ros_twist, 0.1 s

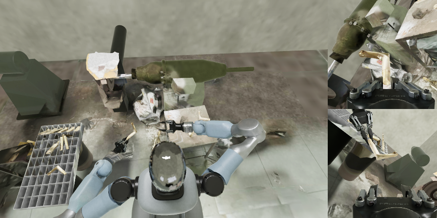R 456 27 208, 24 93 -28, 76 0 65, 49. L 383 265 186, 83 -34 -45, -56 -46 -68, 17. Camera -150 13 1352, 55 -2 -83, -5 -100 -1

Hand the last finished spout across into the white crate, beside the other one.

right_twist: {linear: {x: 0.016, y: -0.013, z: -0.017}, angular: {x: 0.03, y: 0.06, z: 0.04}}
right_gripper: {position: 0.050}
left_twist: {linear: {x: -0.114, y: 0.184, z: -0.023}, angular: {x: -0.41, y: -0.11, z: 0.78}}
left_gripper: {position: 0.000}
